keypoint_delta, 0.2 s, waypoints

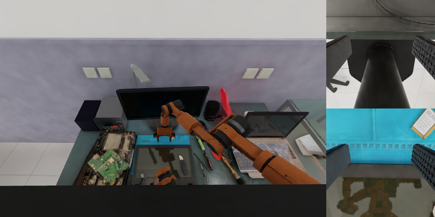R 6 864 438, -1 100 1, 100 1 1, 71. L 0 862 151, 0 100 1, 100 0 0, 70. Base. Camera 894, 0 77 64, 100 0 0

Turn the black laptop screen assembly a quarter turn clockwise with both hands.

R497498501496501501505501501 L501501497505501500496501501
